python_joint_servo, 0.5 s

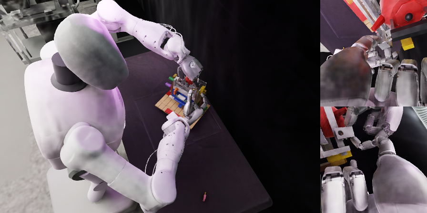R joints 62 -45 5 95 1 -27 29, 523 -44 241, 39 85 35, -79 11 60, 67, tips -61 -55 199, -57 -135 199, -27 -77 96, -7 -80 91, 11 -88 81. L joints 114 -26 -26 78 -97 5 19, 528 5 241, 12 -7 -99, 64 -76 13, 18, tips -46 81 191, -46 108 192, -27 77 97, -6 80 92, 12 87 83. Camera 120 -559 1063, 22 52 -83, 92 -40 -1
right.servo_j([1.083, -0.778, 0.094, 1.654, 0.022, -0.475, 0.503])
right.gripper.move(0.067)
right.move_thumb(-0.061, -0.055, 0.199)
right.move_index(-0.057, -0.135, 0.199)
right.move_middle(-0.027, -0.077, 0.096)
right.move_ring(-0.007, -0.080, 0.091)
right.move_little(0.011, -0.088, 0.081)
left.servo_j([1.984, -0.461, -0.461, 1.363, -1.701, 0.095, 0.340])
left.gripper.move(0.018)
left.move_thumb(-0.046, 0.081, 0.191)
left.move_index(-0.046, 0.108, 0.192)
left.move_middle(-0.027, 0.077, 0.097)
left.move_ring(-0.006, 0.080, 0.092)
left.move_little(0.012, 0.087, 0.083)

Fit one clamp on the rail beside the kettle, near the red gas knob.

right.gripper.move(0.070)
right.move_index(-0.057, -0.134, 0.199)
right.move_middle(-0.027, -0.077, 0.097)
left.servo_j([1.978, -0.457, -0.467, 1.368, -1.705, 0.094, 0.320])
left.gripper.move(0.001)
left.move_index(-0.046, 0.109, 0.192)
